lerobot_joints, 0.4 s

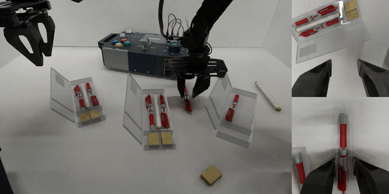R joints 35 21 37 -23 24 59, 308 -112 21, 20 -2 -98, -5 -100 0, 26. L joints -14 -13 42 1 59 72, 247 231 172, 1 0 -100, -100 -4 -1, 39. Camera -104 13 312, 81 0 -59, -1 -100 0
{"right_j1.pos": 34.8, "right_j2.pos": 21.0, "right_j3.pos": 36.9, "right_j4.pos": -22.8, "right_j5.pos": 24.3, "right_j6.pos": 58.9, "right_grip.pos": 39, "left_j1.pos": -14.5, "left_j2.pos": -12.7, "left_j3.pos": 42.1, "left_j4.pos": 0.9, "left_j5.pos": 59.2, "left_j6.pos": 72.2, "left_grip.pos": 58}

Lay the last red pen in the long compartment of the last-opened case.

{"right_j1.pos": 34.8, "right_j2.pos": 22.3, "right_j3.pos": 36.9, "right_j4.pos": -24.4, "right_j5.pos": 22.9, "right_j6.pos": 60.6, "right_grip.pos": 40, "left_j1.pos": -14.5, "left_j2.pos": -12.7, "left_j3.pos": 42.1, "left_j4.pos": 0.9, "left_j5.pos": 59.2, "left_j6.pos": 72.2, "left_grip.pos": 58}
